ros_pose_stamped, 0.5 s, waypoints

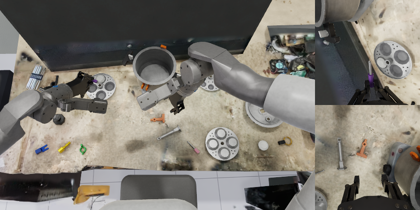R 413 -40 129, 2 24 -97, 89 44 12, 45. L 503 238 128, 64 -29 -71, -64 29 -71, 9. Camera 146 0 849, 34 0 -94, 0 -100 0
right_pose: {position: {x: 0.4130, y: -0.0400, z: 0.1294}, orientation: {x: -0.519, y: -0.846, z: -0.106, w: 0.055}}
right_gripper: {position: 0.0452}
left_pose: {position: {x: 0.5035, y: 0.2377, z: 0.1276}, orientation: {x: -0.500, y: 0.777, z: -0.322, w: 0.207}}
left_gripper: {position: 0.0092}

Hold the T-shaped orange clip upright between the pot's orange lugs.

right_pose: {position: {x: 0.3974, y: -0.0349, z: 0.0503}, orientation: {x: -0.700, y: -0.703, z: -0.093, w: 0.090}}
right_gripper: {position: 0.0460}
left_gripper: {position: 0.0000}
